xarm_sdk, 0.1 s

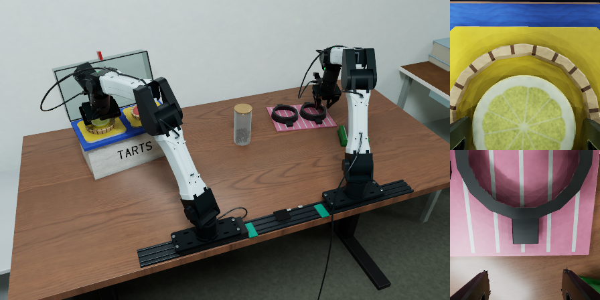R 436 -385 94, 17 -3 -99, -18 -98 0, 48. L 471 479 191, 53 9 -84, 18 -98 1, 74. Camera -728 453 922, 75 -27 -61, -33 -94 0
right.set_servo_cartesian([435.5, -384.8, 93.5, 179.8, -9.9, -10.6])
right.set_gripper_position(452)
left.set_servo_cartesian([471.5, 479.0, 190.7, 179.6, -32.6, 10.6])
left.set_gripper_position(690)

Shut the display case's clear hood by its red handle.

right.set_servo_cartesian([435.4, -384.7, 93.3, 179.9, -9.8, -10.7])
left.set_servo_cartesian([463.0, 479.6, 255.6, 181.0, -37.8, 8.9])
left.set_gripper_position(694)
